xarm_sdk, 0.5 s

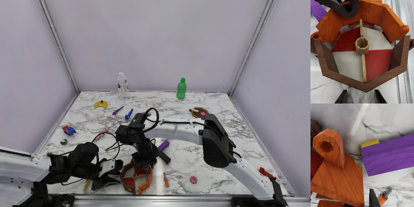R 138 20 41, -12 -13 -98, 49 -87 6, 14. L 102 152 23, 9 -74 -66, -99 -11 0, 37. Camera -174 1 659, 77 -1 -64, 0 -100 1
right.set_servo_cartesian([138.4, 20.4, 41.3, 176.6, 10.0, 28.5])
right.set_gripper_position(123)
left.set_servo_cartesian([101.8, 151.5, 23.0, -179.9, -48.3, -83.6])
left.set_gripper_position(331)

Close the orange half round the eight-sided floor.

right.set_servo_cartesian([140.4, 24.1, 67.1, 178.4, 7.9, 28.8])
right.set_gripper_position(158)
left.set_servo_cartesian([101.9, 151.4, 23.1, -179.9, -48.4, -83.6])
left.set_gripper_position(321)
